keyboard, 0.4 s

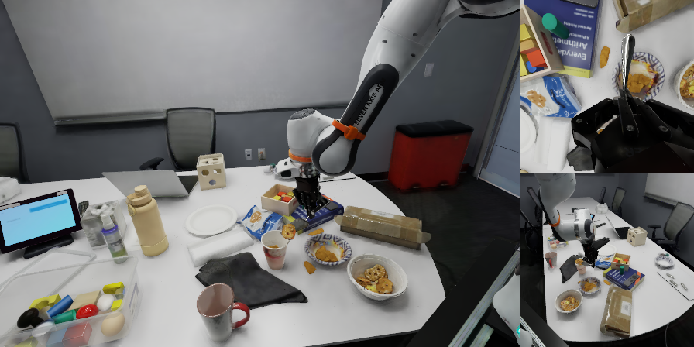R 132 485 700, 10 99 11, 62 2 -79, 7. Camera 630, -3 42 91, 100 7 0

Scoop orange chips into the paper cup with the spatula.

> a7 f1 w5 e1 x6
